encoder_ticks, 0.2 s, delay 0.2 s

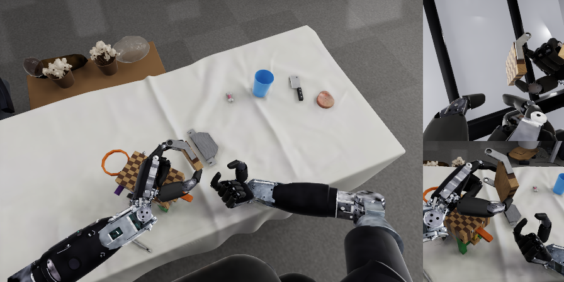R joints -32 -38 59 -86 -133 45 54, 324 -130 147, 27 25 93, -22 96 -19, 23, tips 27 20 143, 16 65 141, 2 26 75, -14 30 76, -32 34 79. L joints -63 39 -64 -104 40 18 42, 356 -55 225, 24 -97 -4, 90 21 38, 63, tips -16 4 143, -6 89 137, 6 33 70, 22 35 69, 39 39 70. Camera 125 -7 764, 41 -18 -89, -39 -92 1
1681,1613,2720,1064,529,2566,2667,23,27,20,143,16,65,141,2,26,75,-14,30,76,-32,34,79,1332,2488,1315,860,2500,2255,2531,63,-16,4,143,-6,89,137,6,33,70,22,35,69,39,39,70

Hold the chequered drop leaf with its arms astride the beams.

1681,1613,2720,1064,529,2566,2667,29,27,20,143,16,64,141,2,26,75,-14,30,76,-32,34,79,1288,2421,1335,1027,2485,2020,2341,16,-16,4,143,-6,89,137,6,33,70,22,35,69,39,39,69
